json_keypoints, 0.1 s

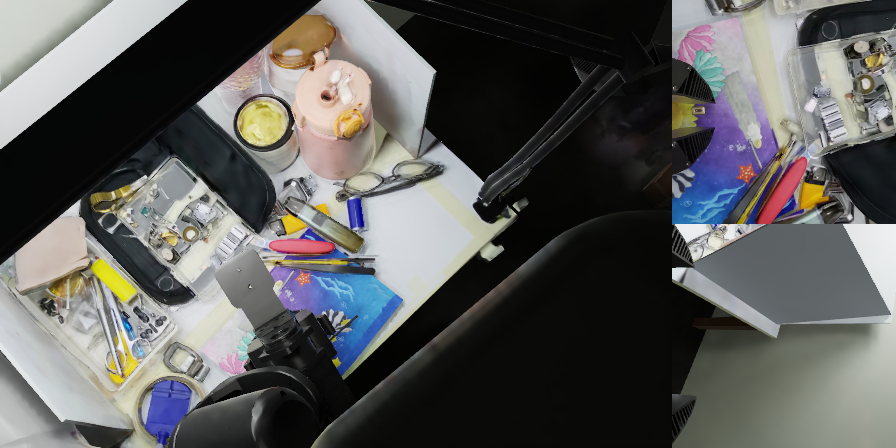R 270 -438 241, 76 32 -57, 39 -92 2, 94. L 265 7 36, 31 -7 -95, -18 -98 1, 20. Camera 144 26 1007, 17 -16 -97, -68 -74 0
{"right": {"points": [178.6, -475.6, 309.2, 247.3, -385.1, 240.1, 292.3, -490.3, 241.9]}, "left": {"points": [227.4, 14.8, 150.0, 261.3, -13.3, 36.6, 268.7, 26.4, 36.1]}}

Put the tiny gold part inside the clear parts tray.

{"left": {"points": [225.3, 16.3, 138.5, 261.1, -10.2, 25.2, 268.9, 29.1, 25.6]}}
